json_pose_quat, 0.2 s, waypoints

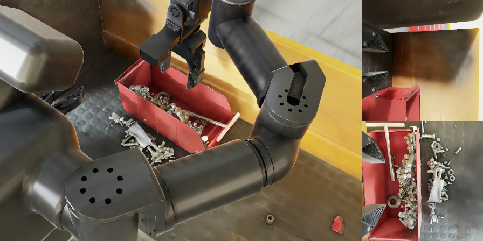R 430 -7 199, -1 12 -99, 0 99 12, 68. L 300 236 101, 99 3 -14, 3 -100 0, 34. Camera -128 -453 1012, 46 36 -81, 62 -79 0
{"right": {"position": [0.430, -0.007, 0.199], "rotation": [0.004, 0.001, -0.998, -0.062], "gripper": 0.068}, "left": {"position": [0.300, 0.236, 0.101], "rotation": [0.011, -0.754, -0.010, -0.656], "gripper": 0.034}}

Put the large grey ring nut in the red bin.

{"right": {"position": [0.429, -0.014, 0.204], "rotation": [0.000, 0.001, -0.998, -0.060], "gripper": 0.070}, "left": {"position": [0.299, 0.236, 0.101], "rotation": [0.010, -0.752, -0.009, -0.659]}}
